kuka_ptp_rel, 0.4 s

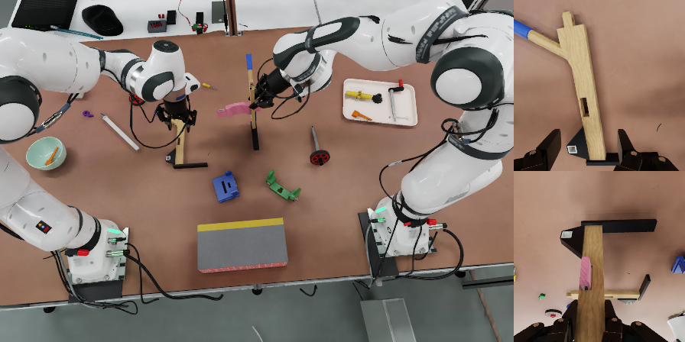R joints 17 12 28 -128 67 154 75, 412 -48 183, -1 66 -75, -100 -2 0, 31. L joints -39 11 -1 -131 3 131 -33, 376 234 107, -12 13 -98, -15 -98 -11, 63. Camera -264 -18 1050, 42 -2 -91, -8 -100 -1

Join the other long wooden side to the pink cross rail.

R: GRIP(0.0)
L: PTP_REL {A1 3.40, A2 3.72, A3 -0.25, A4 -0.13, A5 -9.11, A6 1.50, A7 5.48}
